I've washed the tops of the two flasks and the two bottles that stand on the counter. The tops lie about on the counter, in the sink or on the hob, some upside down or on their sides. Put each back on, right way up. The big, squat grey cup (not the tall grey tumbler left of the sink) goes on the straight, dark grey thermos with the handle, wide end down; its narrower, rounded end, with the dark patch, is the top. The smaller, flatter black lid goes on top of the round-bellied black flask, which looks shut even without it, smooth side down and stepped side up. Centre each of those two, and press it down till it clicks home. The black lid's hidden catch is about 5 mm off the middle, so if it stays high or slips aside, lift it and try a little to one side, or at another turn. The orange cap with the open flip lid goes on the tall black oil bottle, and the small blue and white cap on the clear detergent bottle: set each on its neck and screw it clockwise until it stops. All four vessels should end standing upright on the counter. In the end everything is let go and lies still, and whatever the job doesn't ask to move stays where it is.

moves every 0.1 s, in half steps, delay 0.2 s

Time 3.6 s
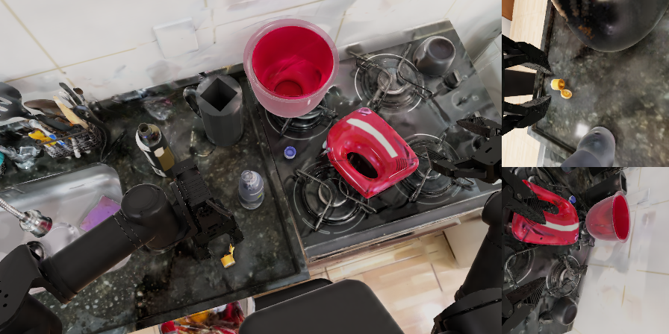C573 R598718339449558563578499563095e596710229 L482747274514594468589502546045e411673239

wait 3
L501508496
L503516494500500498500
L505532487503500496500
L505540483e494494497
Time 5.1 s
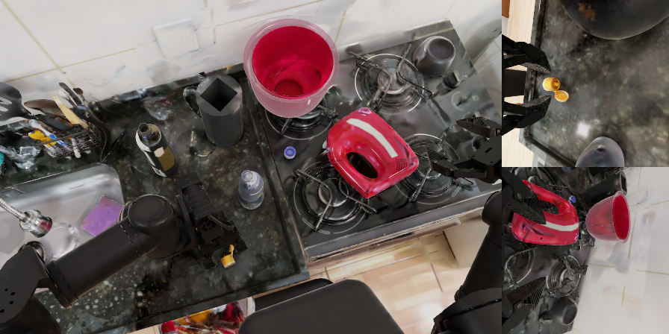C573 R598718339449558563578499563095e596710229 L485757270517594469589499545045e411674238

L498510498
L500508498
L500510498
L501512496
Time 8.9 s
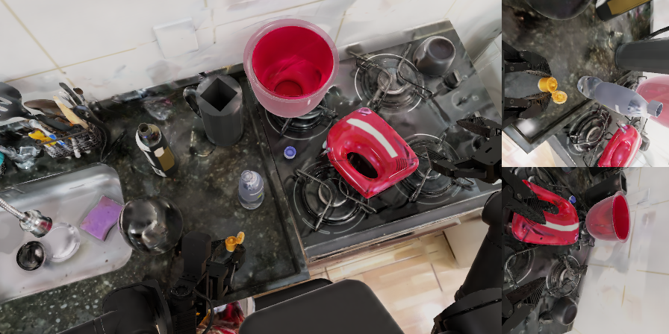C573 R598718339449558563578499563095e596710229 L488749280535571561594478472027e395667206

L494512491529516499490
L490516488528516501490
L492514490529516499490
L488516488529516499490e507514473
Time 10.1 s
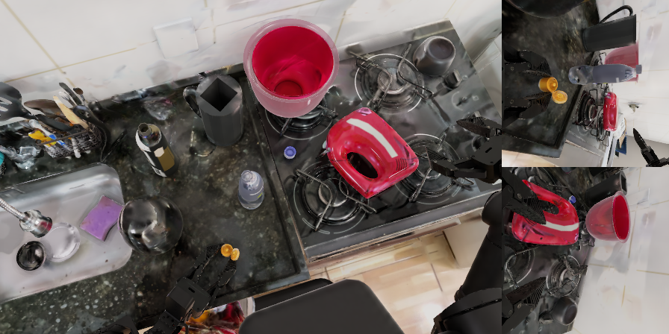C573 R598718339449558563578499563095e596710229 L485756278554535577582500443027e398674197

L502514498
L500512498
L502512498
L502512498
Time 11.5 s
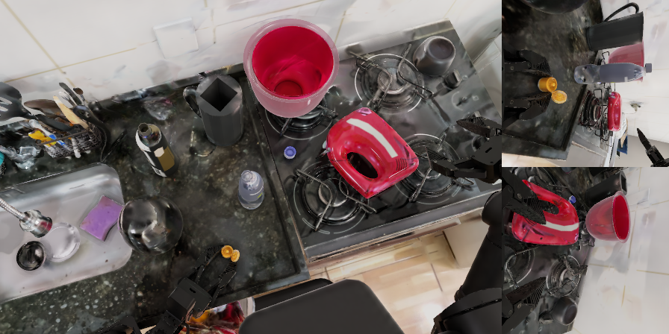C573 R598718339449558563578499563095e596710229 L485760278554535576582500442046e400678199

L502498500500500500505
hold
hold
hold
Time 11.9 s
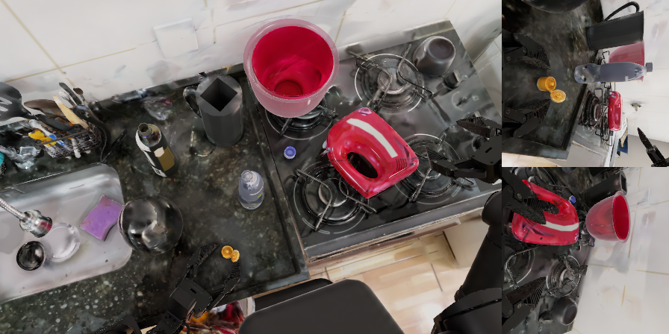C573 R598718339449558563578499563095e596710229 L486760278554535576581500442060e400677198

L493496493
L488490486
L477480471
L471472460
L471470462494492501500
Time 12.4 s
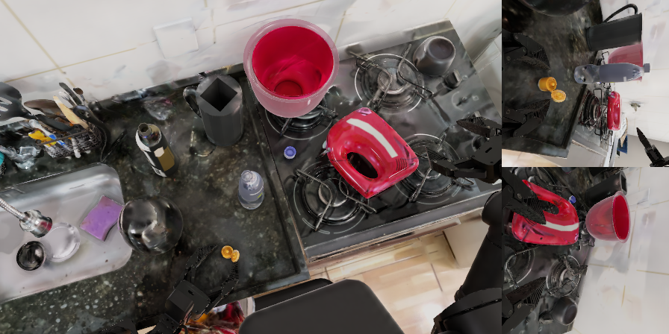C573 R598718339449558563578499563095e596710229 L484759276554535576582500442060e399675197

L477468471488486500500
L488464486482480497500
L493466497478474498500
L499460504478472496500
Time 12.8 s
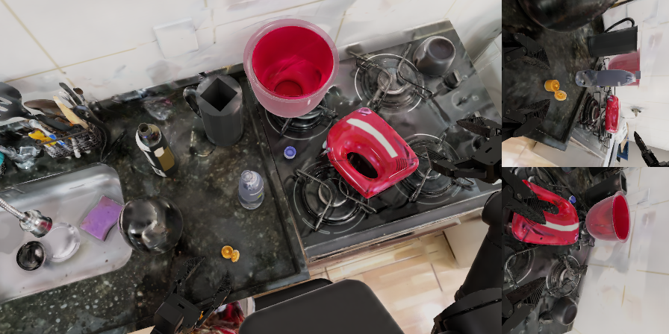C573 R598718339449558563578499563095e596710229 L479753270548540578586497448060e396668191

L499458508479472494500
L496460511479472494500
L496462511478472496500
L495462513479472494500
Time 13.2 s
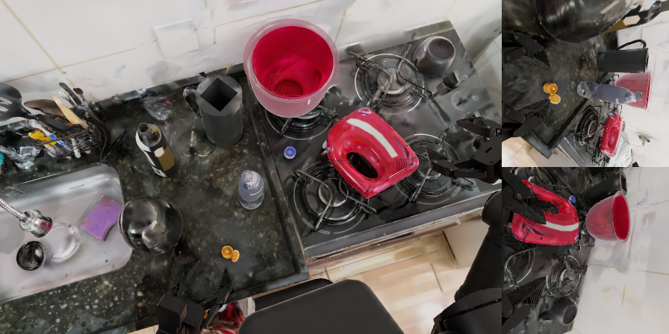C573 R598718339449558563578499563095e596710229 L477748270533553578594487469060e394662188

L497462514479474494500
L495466515479474494500
L499466518479474494500
L499470518479476494500
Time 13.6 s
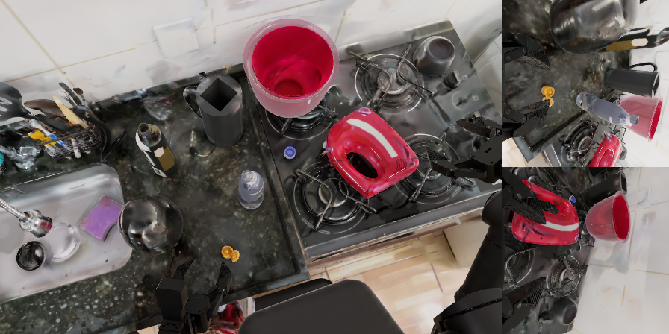C573 R598718339449558563578499563095e596710229 L475743270519566572598481493060e394661190

L502470521479476494500e505520529
L501474518479474494500e508528534
L505478517479474492500
L505484515479474494500
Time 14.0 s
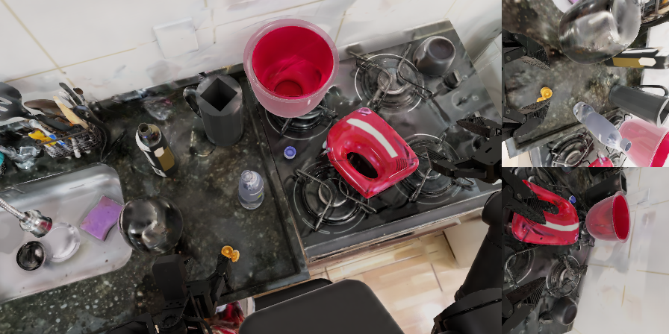C573 R598718339449558563578499563095e596710229 L474739272508579561596478516060e394664196

L506484520480474496500
L511494518478474498500
L513498517478472498500
L519504516480472498500
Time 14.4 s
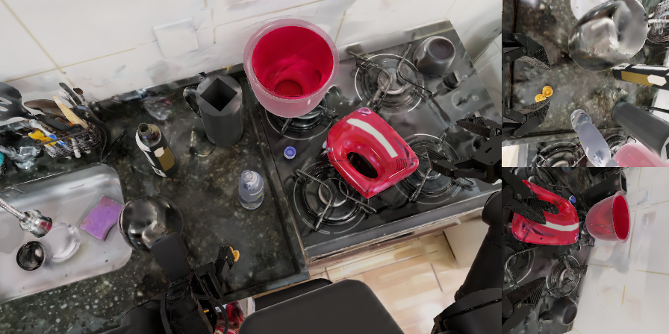C573 R598718339449558563578499563095e596710229 L474737273500589546590480539060e397671207

L522510512482470501500
L521518510482472507500
L517522509484472509500e575418673
L506512513494486509500
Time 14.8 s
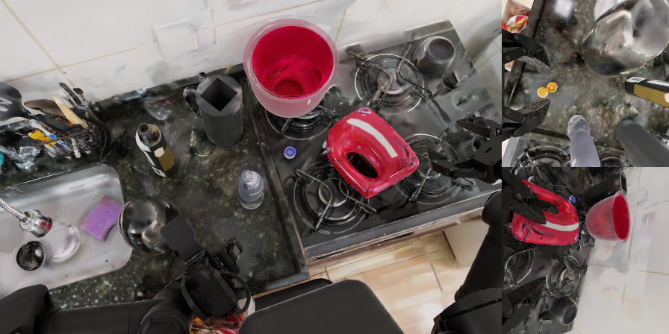C573 R598718339449558563578499563095e596710229 L480740273494595530578486561060e404670229

L508510510497490506500
L514516503493486505500
L518516499493488503500e550492548
L514510503497490504500
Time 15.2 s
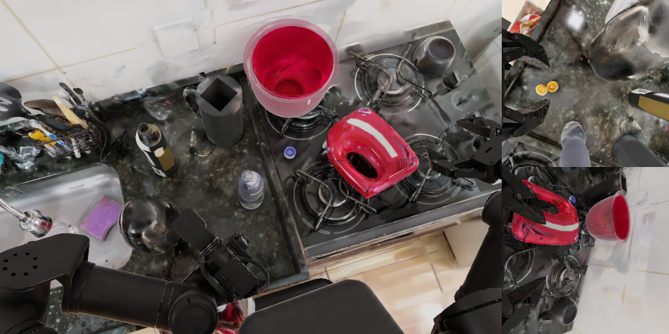C573 R598718339449558563578499563095e596710229 L483744274485597520569495572060e415662251

L509508504497492504500
L508506501
L506506501500496500500e520482522
L508506501500494500500e526478525
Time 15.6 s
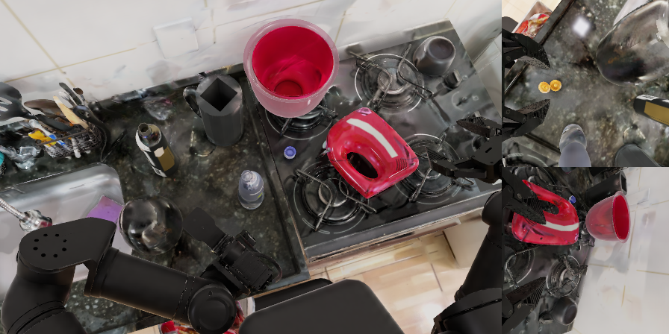C573 R598718339449558563578499563095e596710229 L485746274482597517565498576060e423661257

L507502503500496502500
L508504501498496502500
L506506501
L506502501e516486513
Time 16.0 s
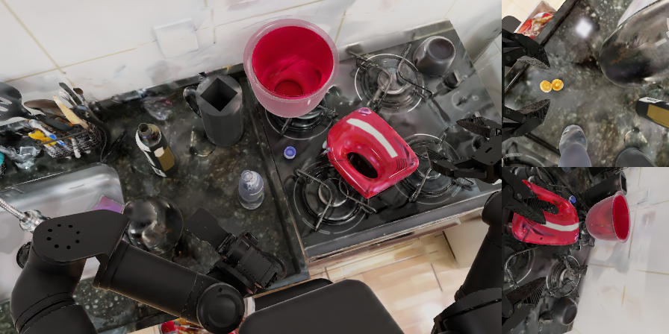C573 R598718339449558563578499563095e596710229 L486747274481597515562500578060e426659261

Le512484512
L501496506
hold
hold
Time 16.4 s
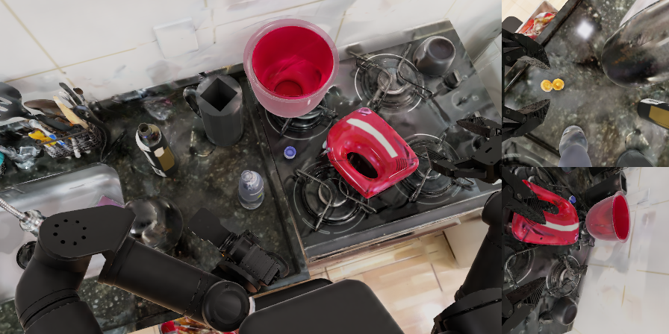C573 R598718339449558563578499563095e596710229 L486747274481597514562500579060e428658262

hold
hold
R493498505e500500502
R472494519504496503500e498502510
R439486541509490506500e494502521
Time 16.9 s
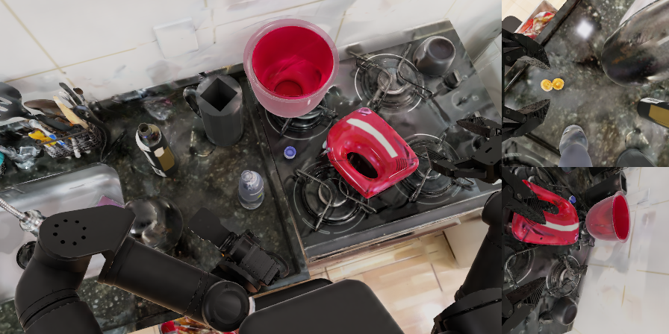C573 R597718339449559563578500563095e596710230 L487747274481597515562500579060e428658262

R408478558512486510500e489502535
R377470568514482513500e488502544
R350462573515480515500e484500552
R324454571517476517500e483498558
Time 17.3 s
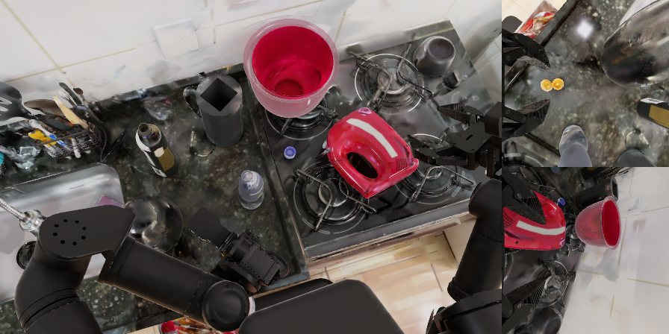C573 R581714349441550563573499569095e594711236 L487747274481597515562500579060e428658262

R303446561517474519500e480496563
R290440548515474517500e479492569
R279438530513472517500e476488573
R275442508510472514500e476484573
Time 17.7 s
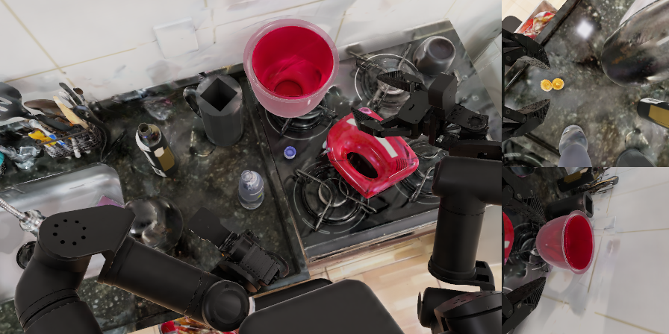C573 R548706361427536558562500578095e591710245 L487747274481597515562500579060e428658262

R279452487506474511500e476480573
R285462466503474507500e476476571
R300480450500476502500e477474569
R320494438498478498500e480472563
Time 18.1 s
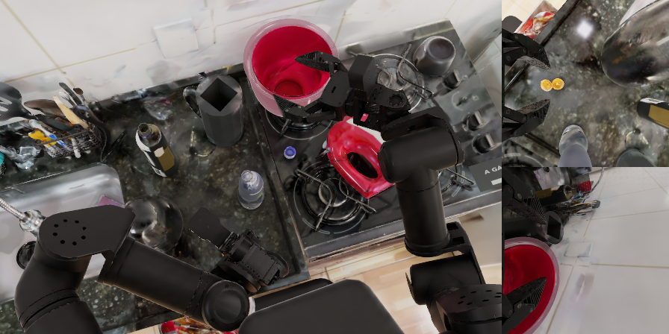C573 R503696361415525546548501588095e587707259 L487747274481597515562500579060e428658262

R343514428498480491500e481470559
R365530426496482487500e484470554
R390542426497486485500e485470548
R416552435497490483500e488472541
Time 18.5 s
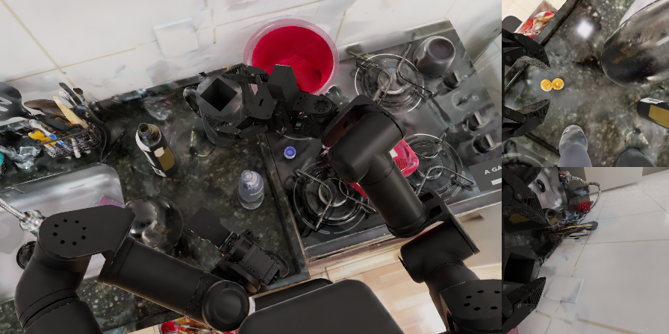C573 R469696348410528533535502594095e583702271 L487747274481597515562500579060e428658262

R438558441497492483500e491474535
R456556453499494484500e494478529
R472548464501496486500e496482524
R484534475500498488500e497486518
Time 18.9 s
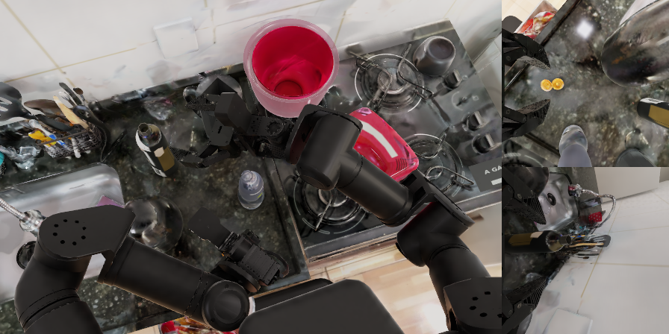C573 R452707335411538527530502596095e580697278 L487747274481597515562500579060e428658262

R492522486500500492500e498490512
R496508497e501496506
R502504502
hold
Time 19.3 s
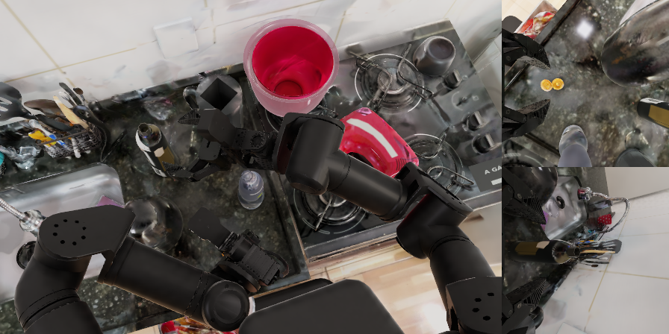C573 R449713330414544525528500596095e579695281 L487747274481597515562500579060e428658262

hold
hold
hold
R496502501500500500488 L498508500500498500492
R491504502500500500488 L498516502500498500492
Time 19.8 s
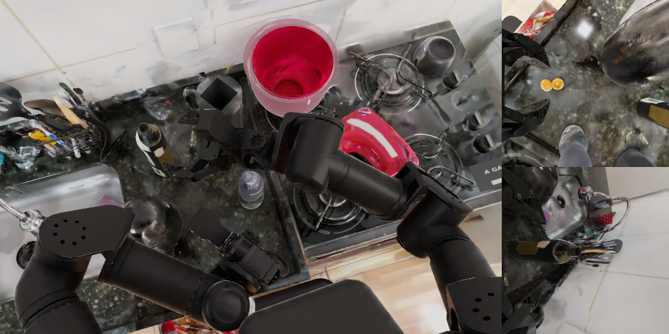C573 R449713331414544526529500596095e579694282 L487747274481597515562500579060e428658262

R485506503500500500489 L496524499500500500494
R483506505502500502495 L496524499e506496503
R483504503 L494524499e505494505
R487506502 L497516504
